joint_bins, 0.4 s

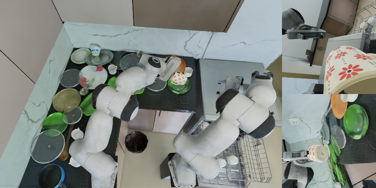R joints -49 18 -4 -117 56 82 8, 423 -514 278, 35 89 -30, -36 -17 -92, 76. L joints -36 34 3 -93 -86 120 -117, 548 -258 288, -16 -91 -37, -14 39 -91, 5. Camera -132 10 1250, 48 -1 -88, -3 -100 -1

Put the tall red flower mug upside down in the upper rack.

140 135 151 129 147 110 102 255 137 110 123 103 84 138 102 0
